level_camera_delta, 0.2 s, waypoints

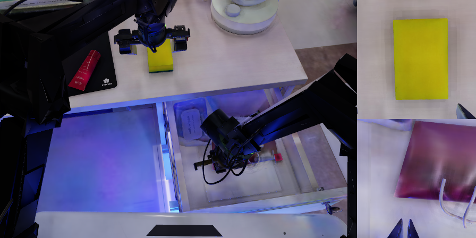R 119 726 275, -5 99 15, 97 1 25, 4. L -62 535 508, -5 94 35, 100 1 10, 87. Camera 616, 0 87 50, 100 0 0

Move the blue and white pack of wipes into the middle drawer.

R506491514514484506540 L500500500500500500501
